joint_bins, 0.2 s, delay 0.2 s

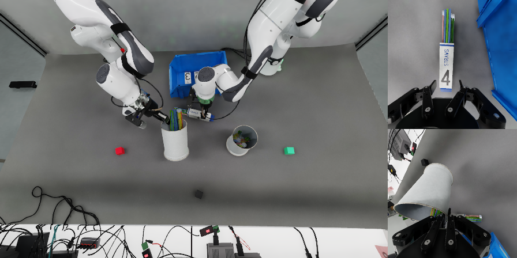R joints 30 8 4 -123 32 149 42, 505 -125 227, 14 44 -89, -50 -75 -44, 9. L joints -28 26 -23 -117 17 140 41, 377 72 69, 0 3 -100, -97 23 1, 67. Camera 801 35 941, -34 -4 -94, 0 100 -4

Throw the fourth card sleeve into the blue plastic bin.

128 128 128 128 128 128 128 1 128 128 128 129 128 127 128 188
